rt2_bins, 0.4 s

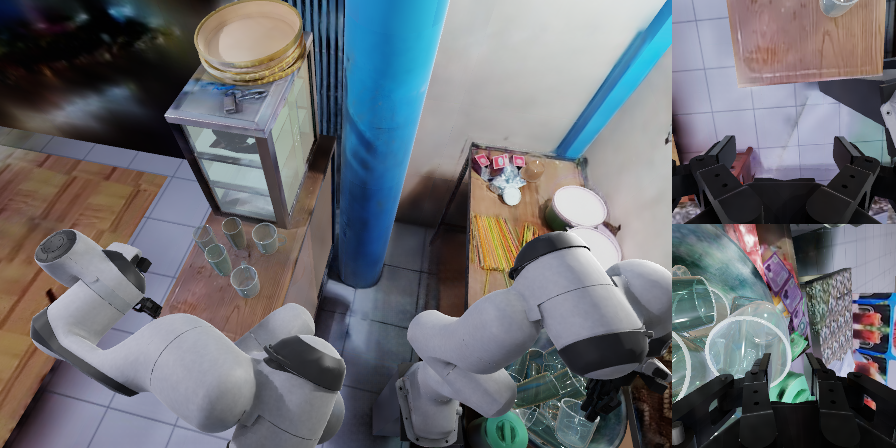R -59 -583 180, -63 29 -72, -65 31 69, 30. L 91 538 335, 2 2 -100, -26 -97 -2, 85. Camera -199 47 1207, 54 3 -84, 5 -100 0

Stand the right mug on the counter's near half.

0 106 135 104 129 126 130 165 128 128 128 128 128 128 0
